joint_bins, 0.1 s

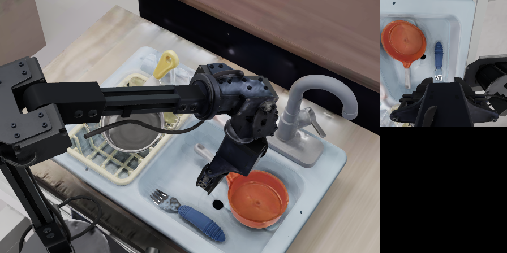R joints -30 -5 26 5 83 58, 195 -100 130, -23 17 -96, -97 -1 23, 33. Camera -161 -312 794, 49 35 -80, 58 -82 0

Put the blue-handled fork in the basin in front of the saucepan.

128 128 128 128 128 128 164
